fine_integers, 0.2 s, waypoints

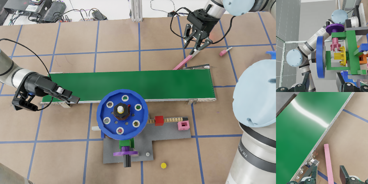R 677 -232 138, -29 37 -88, 83 56 -4, 40. L 400 208 290, -40 -91 10, 1 -11 -99, 48. Camera 179 -22 807, 41 3 -91, -2 -100 -5
67710,-23215,13846,-12716,-23626,-2656,3985,40003,20828,29038,-4459,-18990,21115,4845

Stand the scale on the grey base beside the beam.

71235,-27054,9436,-11543,-23693,-3104,4036,40349,21580,28950,-4438,-18991,21118,4839
